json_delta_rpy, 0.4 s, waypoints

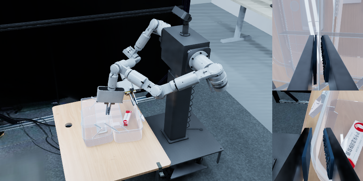R 341 -6 95, -5 86 -51, 100 7 3, 13. L 569 120 170, 18 -3 -98, -97 15 -19, 5. Camera 869 1474 1279, -28 -78 -56, -94 34 0

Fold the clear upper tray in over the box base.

{"right": {"position": {"x": -0.6, "y": 0.1, "z": 0.0}, "rotation": {"roll": 0.3, "pitch": 0.0, "yaw": 0.4}, "grip": 0.02}, "left": {"position": {"x": -14.1, "y": 5.1, "z": 10.0}, "rotation": {"roll": 0.2, "pitch": -0.2, "yaw": 0.3}, "grip": 0.02}}
